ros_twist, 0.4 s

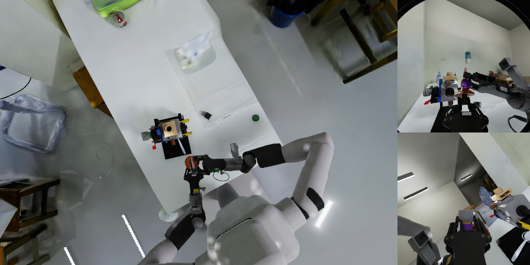R 300 31 235, 51 79 34, 79 -27 -55, 43. L 304 41 168, 87 -46 19, -47 -88 -2, 16. Camera 352 -34 1318, 5 -2 -100, -55 -84 -1

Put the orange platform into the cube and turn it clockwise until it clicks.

right_twist: {linear: {x: 0.012, y: 0.001, z: -0.006}, angular: {x: -0.12, y: 0.08, z: -0.23}}
right_gripper: {position: 0.001}
left_twist: {linear: {x: 0.000, y: 0.000, z: 0.000}, angular: {x: 0.00, y: 0.00, z: 0.00}}
left_gripper: {position: 0.000}
